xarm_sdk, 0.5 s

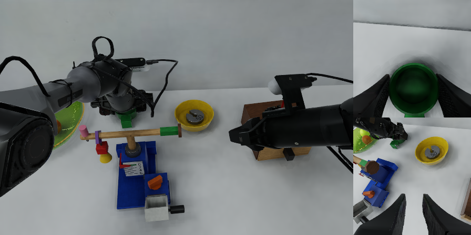R 363 -93 122, 49 59 -64, 49 -80 -35, 22. L 551 152 17, 49 4 -87, 7 -100 0, 58. Camera 8 25 540, 69 0 -72, -3 -100 -3
right.set_servo_cartesian([363.0, -93.1, 122.3, -151.3, -42.9, 11.0])
right.set_gripper_position(189)
left.set_servo_cartesian([551.4, 152.1, 17.5, -179.7, -29.5, 4.1])
left.set_gripper_position(497)

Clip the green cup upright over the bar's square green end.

right.set_servo_cartesian([363.0, -93.1, 122.3, -151.2, -42.9, 10.9])
right.set_gripper_position(202)
left.set_servo_cartesian([526.9, 136.4, 109.3, -180.0, -29.1, 4.8])
left.set_gripper_position(427)
